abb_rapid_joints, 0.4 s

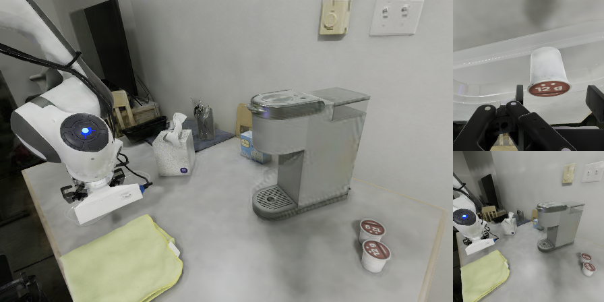R joints 14 18 3 -145 95 143 -153, 405 219 57, 9 66 -74, -98 17 3, 70. Camera 269 -427 446, 64 61 -46, 66 -75 -6
MoveAbsJ [13.8,18.2,2.6,-144.7,94.5,142.6,-152.9], vmax, fine, tool0;
g_MoveTo 70.1;

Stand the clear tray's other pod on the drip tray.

MoveAbsJ [14.1,20.5,3.1,-143.0,97.2,144.0,-156.0], vmax, fine, tool0;
g_MoveTo 70.5;
